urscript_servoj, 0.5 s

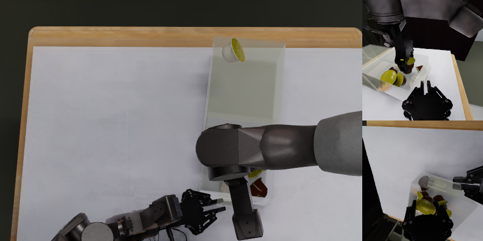R joints 83 19 -128 -94 -25 -11 67, 342 -134 95, 12 -28 -95, -9 95 -29, 51. L joints 3 26 49 -79 -7 -18 -26, 266 -73 74, 26 -93 -26, -96 -27 0, 9. Camera 98 4 1235, 29 0 -96, 0 -100 0
servoj([1.4530, 0.3293, -2.2285, -1.6408, -0.4303, -0.1953, 1.1748]) # right
rq_move(68) # right
servoj([0.0478, 0.4460, 0.8630, -1.3800, -0.1221, -0.3203, -0.4609]) # left
rq_move(222) # left

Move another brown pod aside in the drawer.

servoj([1.4771, 0.3457, -2.2527, -1.6480, -0.4320, -0.2411, 1.0970]) # right
rq_move(218) # right
rq_move(255) # left
